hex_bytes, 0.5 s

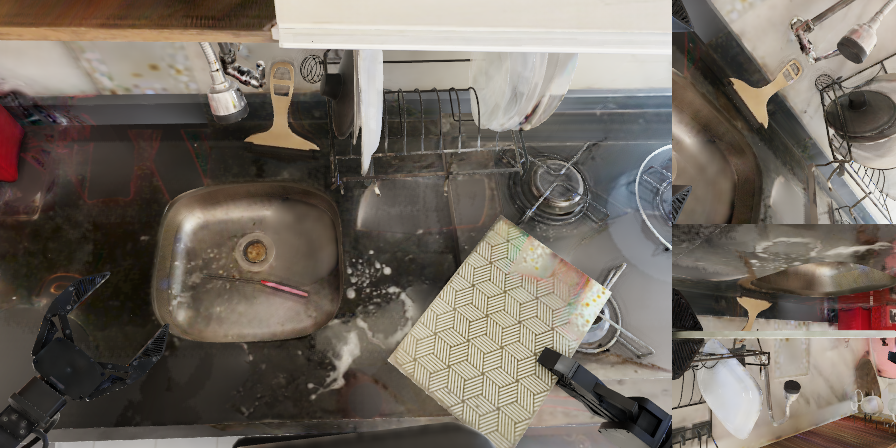R 324 705 90, -76 0 64, 0 -100 1, 4. L -260 681 181, 51 25 82, 70 43 -57, 103. Camera 845, 2 92 39, 100 -2 0

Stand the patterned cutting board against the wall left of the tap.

98B827AAB80AB297E8FFF8AF99C82B6F0A64BA1000
